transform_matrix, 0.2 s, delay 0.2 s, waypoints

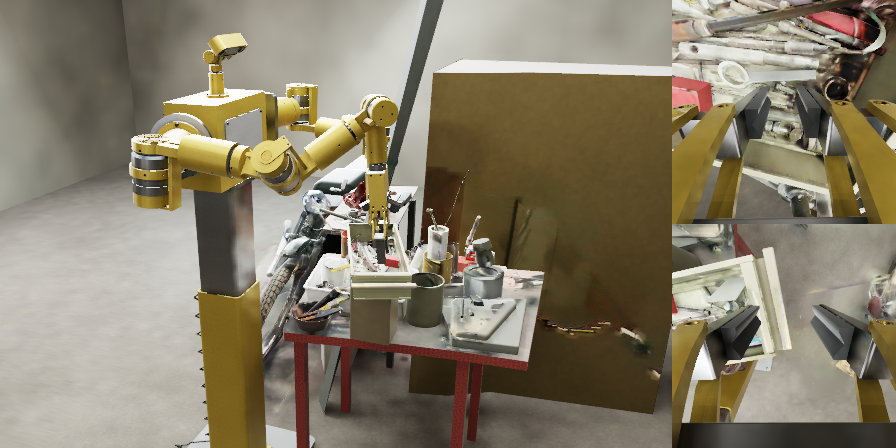R 541 -242 359, 8 2 -100, 18 -98 0, 54. L 433 91 245, 9 -9 -99, -56 82 -12, 27. Camera 934 -1679 985, -32 88 -34, 94 34 0
right matrix: 0.981 0.176 0.082 0.541 0.175 -0.984 0.016 -0.242 0.084 -0.001 -0.996 0.359; gripper: 0.054
left matrix: -0.826 -0.556 0.086 0.433 -0.563 0.822 -0.088 0.091 -0.021 -0.121 -0.992 0.245; gripper: 0.027

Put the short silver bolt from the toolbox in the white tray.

right matrix: 0.980 0.179 0.090 0.542 0.177 -0.984 0.025 -0.241 0.093 -0.008 -0.996 0.359; gripper: 0.055
left matrix: -0.830 -0.551 0.085 0.433 -0.557 0.826 -0.087 0.091 -0.022 -0.119 -0.993 0.243; gripper: 0.029
